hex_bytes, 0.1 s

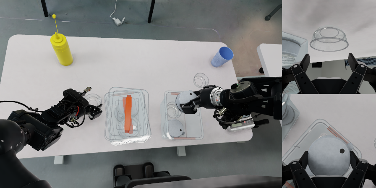R 311 674 244, -23 94 25, 74 0 67, 82. L -74 796 266, 42 70 57, -81 1 59, 87. Camera 851, 16 92 35, 99 -17 0

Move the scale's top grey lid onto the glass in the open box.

8127DC80C80080080030B800800800800800800000
